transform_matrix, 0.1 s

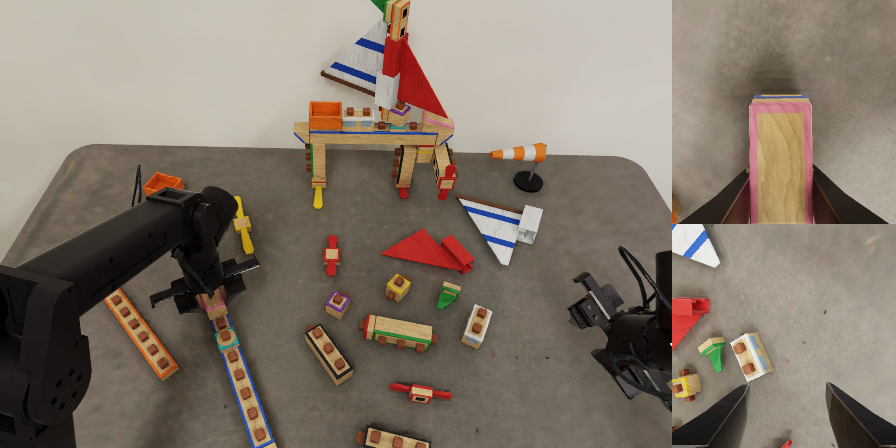R 274 -320 182, 48 2 -87, -74 -53 -42, 44. L 385 214 46, 2 3 -100, 46 -89 -2, 31. Camera 6 11 716, 65 0 -76, 2 -100 1
right matrix: 0.471 -0.738 0.484 0.274 -0.849 -0.529 0.020 -0.320 0.241 -0.420 -0.875 0.182; gripper: 0.044
left matrix: 0.889 0.458 0.021 0.385 0.457 -0.889 0.032 0.214 0.033 -0.018 -0.999 0.046; gripper: 0.031

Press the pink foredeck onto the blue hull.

right matrix: 0.470 -0.738 0.483 0.274 -0.849 -0.528 0.020 -0.320 0.240 -0.420 -0.875 0.182; gripper: 0.045
left matrix: 0.844 0.536 0.008 0.379 0.536 -0.844 0.025 0.217 0.021 -0.017 -1.000 0.033; gripper: 0.000
